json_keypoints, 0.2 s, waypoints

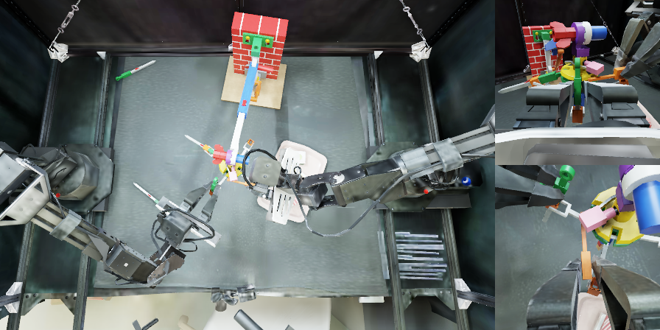R -52 -28 215, 17 70 -69, 97 -24 0, 8. L -57 58 216, 83 -55 -11, -55 -83 1, 7. Camera -165 -10 877, 23 -1 -97, -1 -100 1
{"right": {"points": [-73.0, -112.0, 298.3, -65.8, -24.3, 215.5, -39.1, -30.9, 215.4]}, "left": {"points": [-156.4, 124.2, 228.8, -64.7, 46.6, 215.9, -49.5, 69.5, 215.6]}}

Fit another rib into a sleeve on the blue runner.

{"right": {"points": [-73.1, -111.9, 298.2, -62.2, -25.3, 215.3, -42.8, -30.1, 215.2]}, "left": {"points": [-159.5, 126.9, 220.7, -65.8, 52.4, 207.7, -54.7, 69.1, 207.6]}}
